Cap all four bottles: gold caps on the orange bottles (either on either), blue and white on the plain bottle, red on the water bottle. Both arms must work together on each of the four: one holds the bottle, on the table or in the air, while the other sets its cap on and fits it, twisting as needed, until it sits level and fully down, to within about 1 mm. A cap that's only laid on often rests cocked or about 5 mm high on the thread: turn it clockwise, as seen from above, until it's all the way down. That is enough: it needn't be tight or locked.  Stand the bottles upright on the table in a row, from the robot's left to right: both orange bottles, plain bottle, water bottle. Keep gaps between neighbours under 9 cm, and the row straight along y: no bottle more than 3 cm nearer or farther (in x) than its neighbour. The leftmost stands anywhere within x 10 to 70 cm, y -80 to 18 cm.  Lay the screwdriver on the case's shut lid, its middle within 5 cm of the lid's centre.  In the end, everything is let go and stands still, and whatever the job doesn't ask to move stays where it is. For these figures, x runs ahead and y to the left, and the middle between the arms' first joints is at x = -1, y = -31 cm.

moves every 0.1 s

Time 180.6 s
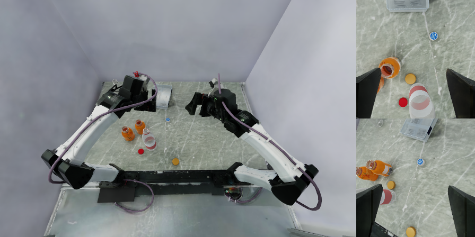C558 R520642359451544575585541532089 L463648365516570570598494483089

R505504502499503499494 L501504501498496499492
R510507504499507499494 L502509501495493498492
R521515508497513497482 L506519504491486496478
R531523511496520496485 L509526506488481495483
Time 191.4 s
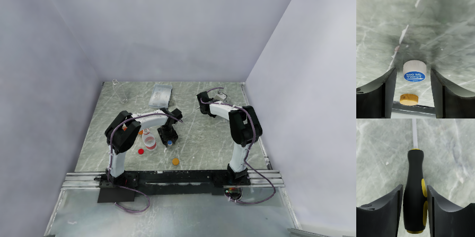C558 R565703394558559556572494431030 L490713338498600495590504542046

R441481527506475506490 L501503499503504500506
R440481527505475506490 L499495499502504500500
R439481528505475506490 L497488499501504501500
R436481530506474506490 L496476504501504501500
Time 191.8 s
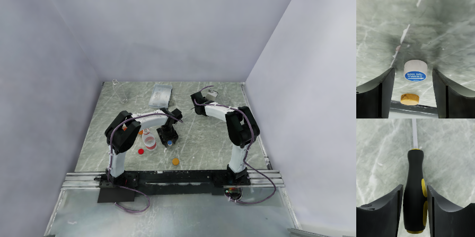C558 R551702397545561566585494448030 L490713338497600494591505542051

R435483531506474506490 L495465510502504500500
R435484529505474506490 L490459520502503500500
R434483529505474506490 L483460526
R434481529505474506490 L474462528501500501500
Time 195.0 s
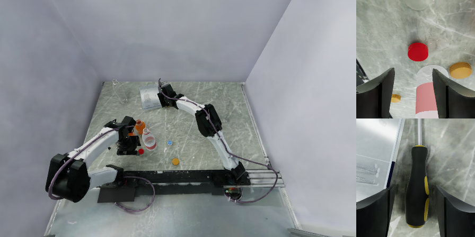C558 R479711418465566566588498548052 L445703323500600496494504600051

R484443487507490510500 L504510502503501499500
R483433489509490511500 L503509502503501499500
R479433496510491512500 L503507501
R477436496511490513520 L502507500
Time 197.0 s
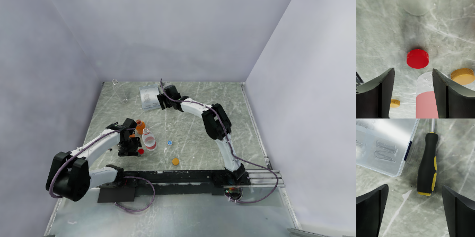C558 R480701409456562565583502555072 L446707323500600498494502600051

R480454501509492510500
R480454500509492510500
R481457501509493509500
R484463501508494508500
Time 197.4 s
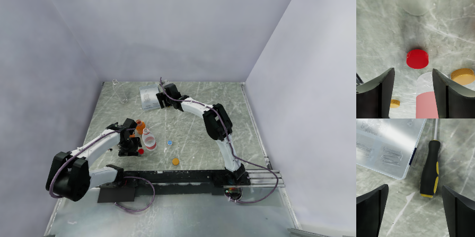C558 R478697409452559566582503557072 L446707323500600498494502600051

R486470500506494507500
R487472500506495506500
R487472500506495506500
R487472501506495506500
R487472500506495506500
R487472500506495506500
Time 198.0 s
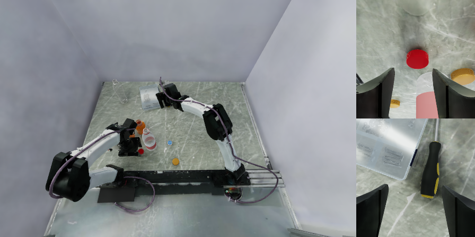C558 R478697409452558566582503557072 L446707323500600498494502600051

R487472500505495506500
R487472501505495506500
R487472501505495506500
R487472500505495506500
R488472501506495506500
R488472501506495506500
R488469486507491509515
R488466471508486511515
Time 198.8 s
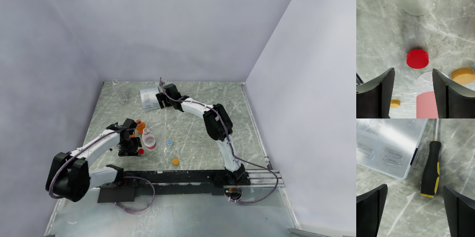C558 R479698407452559565581503558080 L446707323500600498495502600051

R489463458510482514514
R484453457512479517500
R480447459515479519500
R480448460515478519500
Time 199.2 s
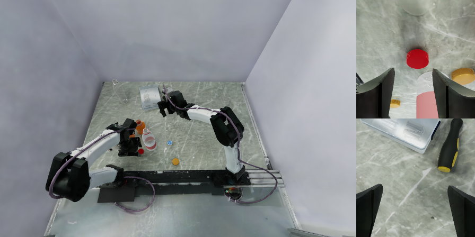C558 R481695392440554559573507568088 L446707323500600498495502600051

R482452458515478519500
R483455457514478519500
R485456456514478518500
R486455455514478518500
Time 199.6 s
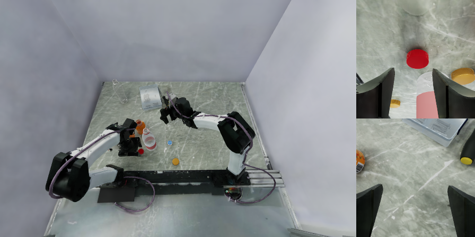C558 R481691378426544552561510579088 L446707323500600498495502600051

R487454454514477518500
R488455453514477519500
R489457453514477519500
R490459451514477518500
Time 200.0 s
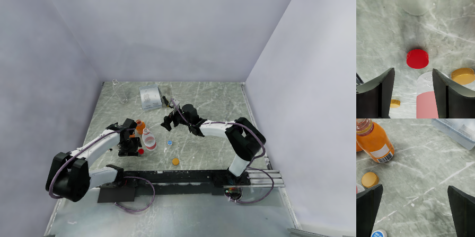C558 R482687365415532541547512588088 L446707323500600498495502600051

R491459449514477518500
R492458449514477518500
R493459448514478518500
R494460448514478517500
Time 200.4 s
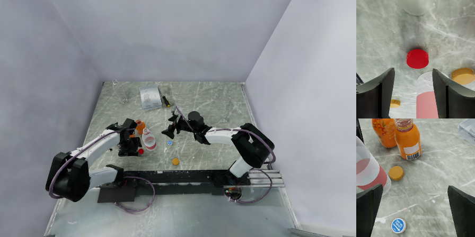C558 R483682351406520529531510594088 L446707323500600498495502600051

R494463447513478517500
R495465450512479516500
R495468460511482514500
R494472465509485512500
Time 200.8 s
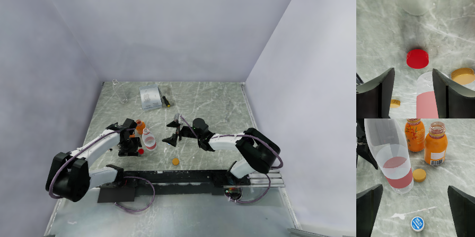C558 R483678338402510516517506598088 L446707323500600498495502600051

R493475470508487511500
R494479472507488510500
R491482478505490508500
R489484485504492507500
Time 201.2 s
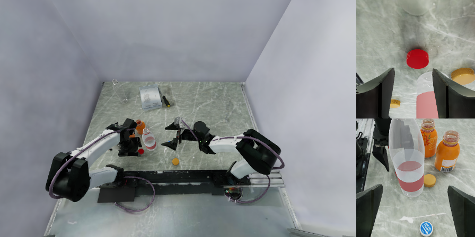C558 R482676333401506510510504599088 L446707323500600498495502600051

R487485489504493506500
R488487491503494505500
R487489494503495504500
R485489496503495504500
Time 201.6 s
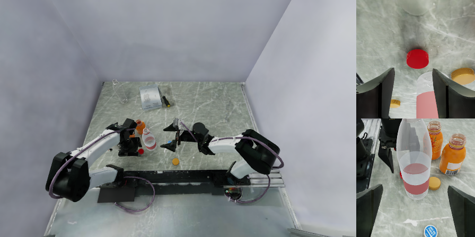C558 R480676330400505507507503600088 L446707323500600498495502600051

R484488498503496505500
R486487499503496505500
R489486499503497505500
R490484500504497505500
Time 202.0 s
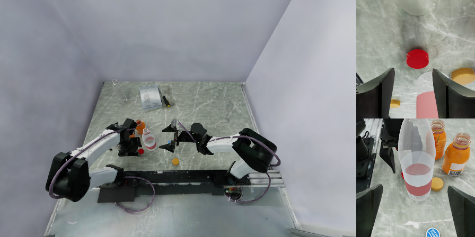C558 R478677329400505505506504600088 L446707323500600498495502600051

R491483500504497505500
R491483500504497505500
R492485500503497505500
R492485500503497505500
R492485500503497505500
R492485500503497505500
R492485500503497505500
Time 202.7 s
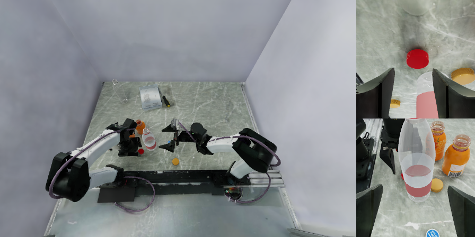C558 R478676330400505505506504600088 L446707323500600498495502600051

R492485500503497505500
R493487499503497505500
R496491498502498503500
R498496497
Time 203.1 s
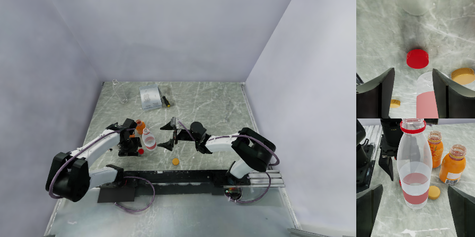C558 R476673331400501505505501600088 L446707323500600498495502600051

R499499497
R499499497
R499499498
R499499498
R499499498
R499499498
R499498498
R500499498
R500499498
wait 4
R497499499
R495499500
R484501501
R475505503
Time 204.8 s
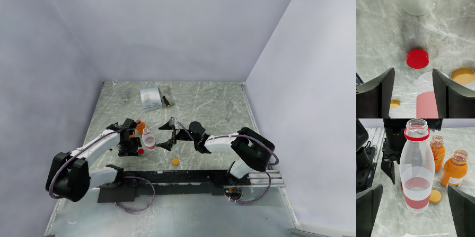C558 R473672330400500503503501600088 L446707323500600498495502600051

R466509504
R464510505
R469507508500503500500
R476504508500504500500
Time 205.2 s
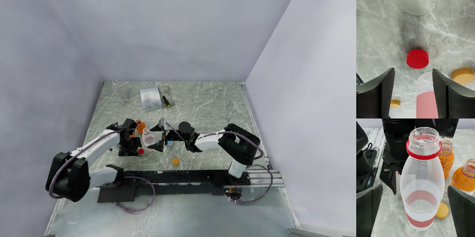C558 R462675329400501499499501600088 L446707323500600498495502600051

R486501508501504501472
R492500508500504501472
R497501507500504500460
R499502506500504500475
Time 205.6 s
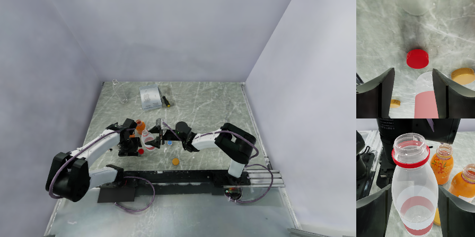C558 R459675329400500500500501600055 L446707323500600498495502600051

R500502506500503500481
R500502505500503500485
R501503505500503499485
R501504505499503498485
R503498506500505498490 L501500501
R505493507500506497490 L501500502
R513482511503513498490 L503502505501500500500
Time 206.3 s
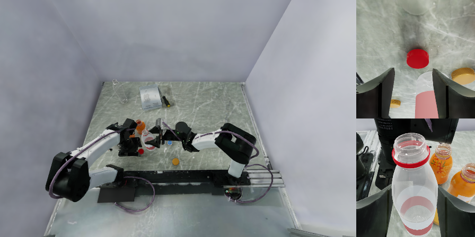C558 R459674330400501502502501600053 L446707323500600498495502600051

R520472514506519498490 L504504507
R529466515510525499490 L504508508
R536472516511528498490 L503512509502499500500
R539484521511530498490 L501514507
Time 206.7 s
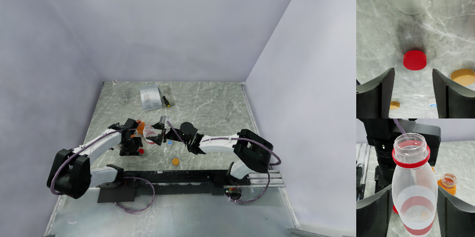C558 R465660332402495519520493598053 L447709324501600499496501600051

R539492527511532497490 L501516504
R532503534511533497490 L500514503500498500493
R526507538511533498490 L500513503500498500493
R513515539511533498490 L500509503500498500473
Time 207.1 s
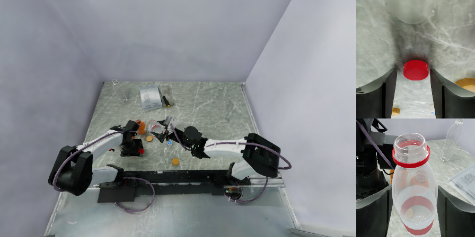C558 R471658339410491543544484588053 L447713324501600498496502600042

R503523539511533497490 L499505503500498500478
R496525535509532496490 L499503501499498500477
R493512532510530498490 L499502500499498501485
R494494529511528502490 L498500497498498501485
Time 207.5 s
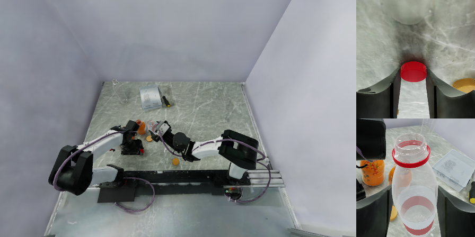C558 R466669346422494563562475574053 L447713324501600499496501600032

R495488527511526504490 L496497494496498502485
R497493523509523503490 L496486493496499502490
R498498520507521501490 L495475492495499502490
R500501517506519500490 L495462498498499500490
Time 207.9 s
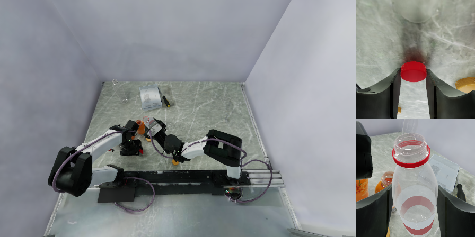C558 R461668352435486575575472560053 L446710323500600497496503600032

R501501515505517500490 L496453506502500499490
R502503512504514500490 L495451508504500498490
R503506510503511499490 L493451508504501497490
R504507508502508499490 L493452507503501497490
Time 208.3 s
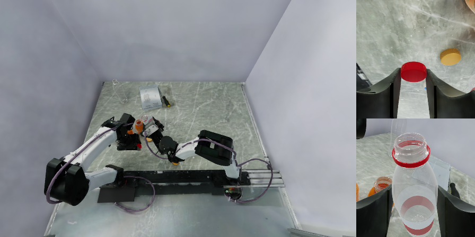C558 R460669355443483581581470551053 L446696327503600504496496600032

R504508506501506498490 L494452508503502497490
R504506504501505498490 L496452509504502496490
R504505503501504498490 L497452510505502496490
R504503502501503499490 L499452512505502496490
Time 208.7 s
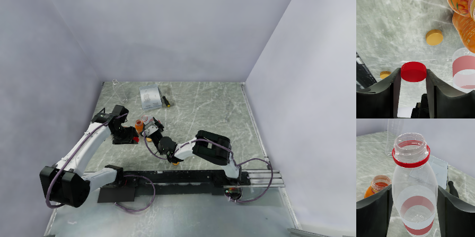C558 R460671355445483582582470548053 L445682331506599510496490599032

R504503502501503499490 L501451513506502496490
R504503502501502498490 L505452515506502496490
R503504502500502498490 L507456517505501496490
R503504502500502497490 L510458518505501496490
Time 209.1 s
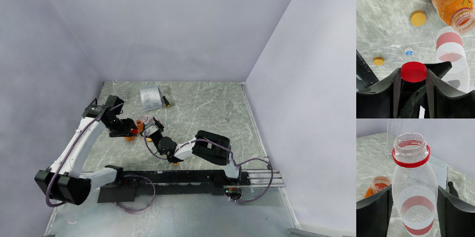C558 R460670355446482582583470548053 L446668336510598517497483598032

R503504502500502497490 L514459518505501496490
R503504502500502498490 L517458517506500496490
R503504502500502497490 L520460515505500496490
R503504502500502498490 L516471511503499497490
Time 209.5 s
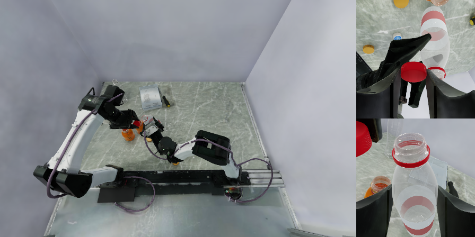C558 R460670355446482582583470548053 L451656341513596524500476597032

R503504502500502498490 L514477511503498497490
R503504502500502497490 L512482510503498497490
R503504502500502497490 L512482512504498497490
R503504502500502497490 L511482513505498497490
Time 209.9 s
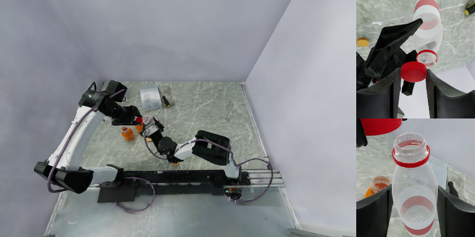C558 R460670355446482582583470548053 L455651343516595526500474596032

R503504502500502498490 L508486511504498497490
R503504502500502497490 L507492510503498497490
R503504502500502498490 L507497510503498498490
R503504502500502498490 L508499512503498498490
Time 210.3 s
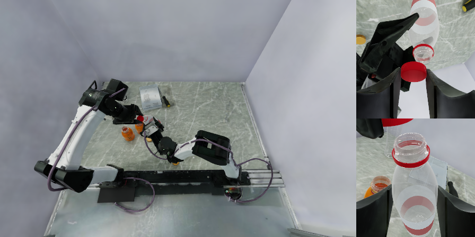C558 R460670355446482582583470548053 L456650344516595527500472596032

R503504502500502498490 L508500513503499498490
R503504502500502498490 L506503512502498498490
R503504502500502498490 L504506511
R502504501 L504506509
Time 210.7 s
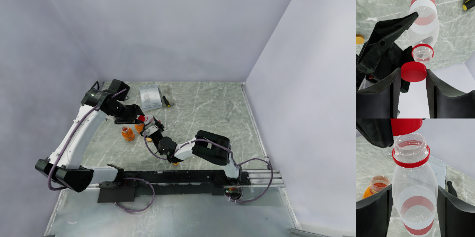C558 R461670356446482582583470547053 L457651345517595527500472596032

R502503501 L504503509
R501503501 L504499509503499499490
L503497509503499499490
L503497508502499499490
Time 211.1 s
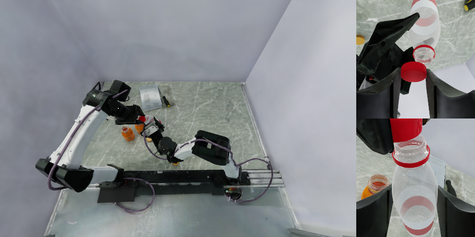C558 R461671356447482583583469547053 L458652345517595527500473596032

L502498508502498499490
L502498508502498499490
L502497508502498499490
L502497508502498499490
L502497508502498499490
L502497508502498499490
L502498508502498499490
L502497508503499499490
L502497507503499499490
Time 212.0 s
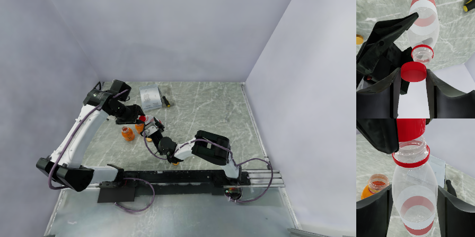C558 R461671356447483583583469547053 L458653345517595527499473596032

L502497506
L501497505
L501497505
L501497504
L501497504
L501497504
L500497504
L500497504
L500497504
L500498504
L500498504
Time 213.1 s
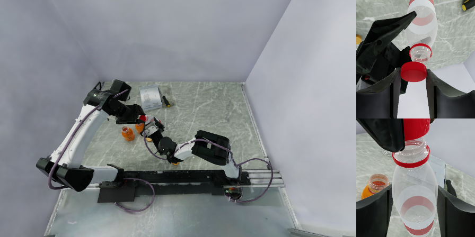C558 R461671356447483583583469547053 L458652346517594528499472596032

L500498504
L500498503
L500498502
L500498502
L499500505501500499490
L499502507500501497490
L499504509500501496490
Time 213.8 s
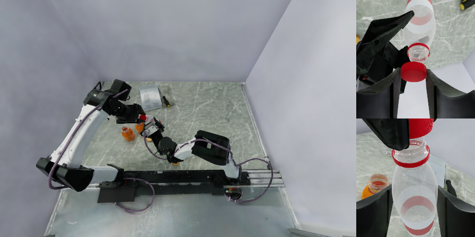C558 R461671356447483583583469547053 L459652347518594529498471596032

L499507510499502496490
L500511509499503497490
L502515507499503498490
L504517506500503499490
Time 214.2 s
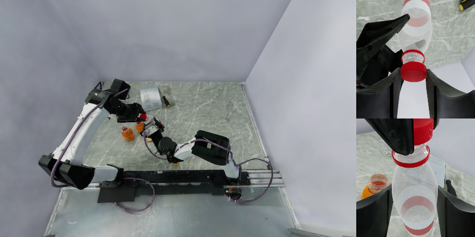C558 R461671356447483583583469547053 L458655349520594528497472596032

L504517506
L504515506
L503515507
L502511506
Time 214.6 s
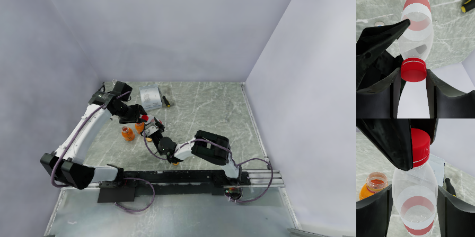C558 R461673356448484584583468545053 L459659351521594528497472596032

R499497499 L502508504
R498494498 L501505503504517504490
R498493498 L501505502508533510490
R498493498 L501505502511547514490
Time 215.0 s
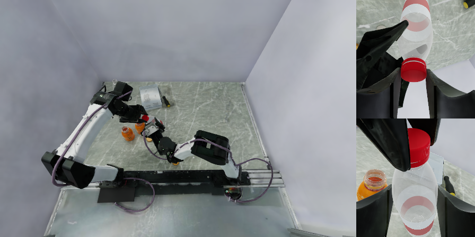C558 R462674357449485585583468545053 L460660351521594528511469594032

R497492497501498502490 L500504502513555517490
R497491497502497502490 L499502501514559518490
R496490496502497503490 L498502500514561519490
R495491496502496502490 L498502499514562520490
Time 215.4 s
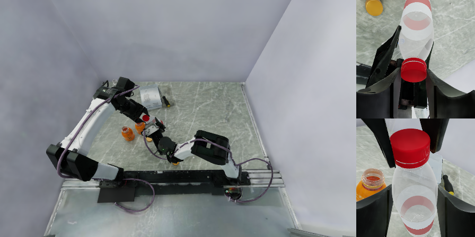C558 R462674357450485585584468544053 L460660352522593528559464572032

R495491496502497502490 L498502499515562520490
R495491495502496502490 L497503499515562521490
R495491495502496502490 L496503498515563521490
R495492495502496502490 L496503498515563522490
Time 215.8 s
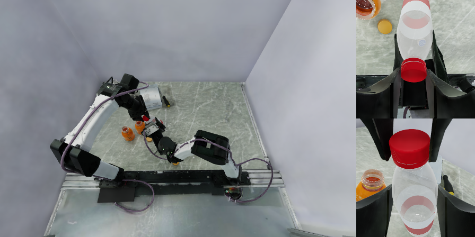C558 R463673357450485585584468544053 L461659352522593529592470525032

R495492495502496502490 L495504498514563522490
R495492495502497501490 L495504499514563523490
R494492495502496501490 L500500500500500500490
R493492495502495502490 L500500500500500500490
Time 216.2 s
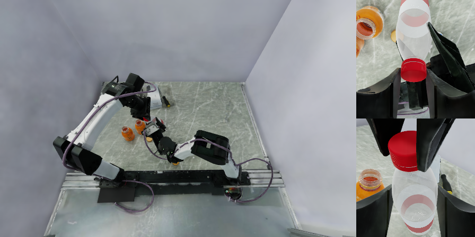C558 R463674358451485586585468542053 L462659352522593530597480490032

R492492494502495502490 L499500500498493497490
R492492494502495502490
R492492494502495502490
R492492494502495502490 L499500500500499499514
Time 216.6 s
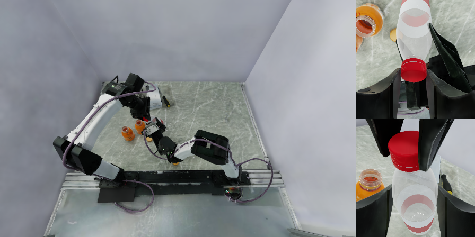C558 R463674358451485586585468542053 L462659352522593530598479493032

R492492494502495502490 L499500500500499499509
R493492495502495502490 L499499500499499499520
R496494497 L498499499499499499510
R500496499 L496494495498499500509
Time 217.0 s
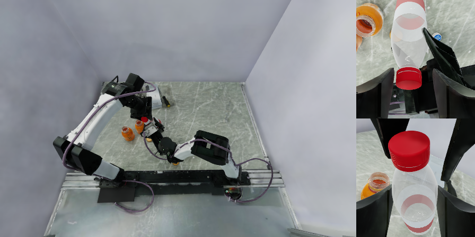C558 R461672356446483582582468547053 L462659352522593530598479493052

R502497501 L493489491497499500500
R503497502 L489476487497500500500
R503496502499502500490 L487464486
R509491503498502500490 L488461488500500499500
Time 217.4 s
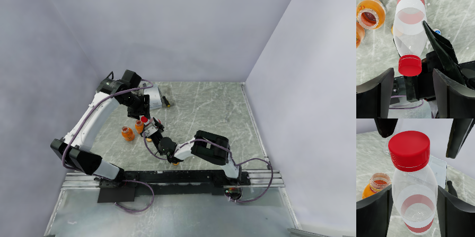C558 R460672356445482582582468548053 L460652350522593530598479495052

R515486504497501501490 L490466490500500499500
R529486507494500502490 L496484491
R542486509493499503490 L500496492497500501500
R550490512491499504490 L509512488495499502512
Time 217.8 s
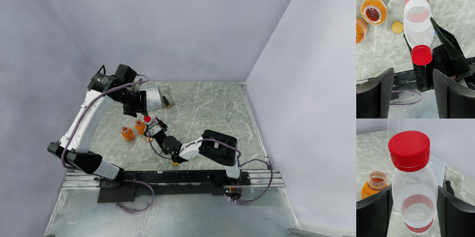C558 R466668355442484580580469552053 L459646348522592532597478495054

R552496516490499504490 L515520485495498502512
R550502514490498503490 L522529479493498504514
R548505512489497502490 L524529479495497503506
R548506510489497502490 L524525480498496503500
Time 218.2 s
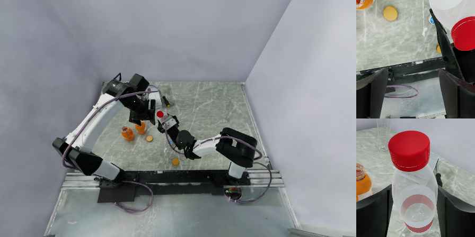C558 R481667359441488580579475555053 L466656341518596521598482496069

R547506509489497502490 L524524481499495502500
R548507509489497502490 L524525482499495502500
R547509508489496502490 L524526483499495502500
R547510508488496502490 L524527483499494502500
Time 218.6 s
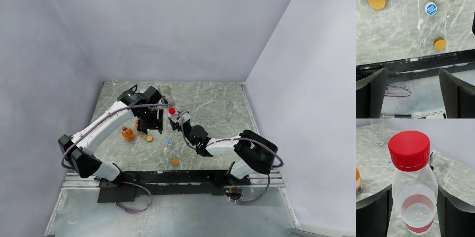C558 R496666363438491578578481560053 L474665333514598516599486498069

R546511507488496502490 L524527483498495502500
R545511506488495502490 L525528483498495503500
R545512505487495502490 L525530484497495503500
R545514504487495502490 L526534483496495504500
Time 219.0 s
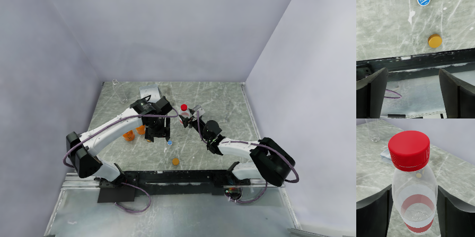C558 R510664366436494576576488563053 L482673327512599512599488500069

R544514503487495502490 L526536482495495505500
R544514502487494502490 L526536482495495505500
R543515502486494502490 L526535482496495505500
R543514501486493503490 L525535481496495505500
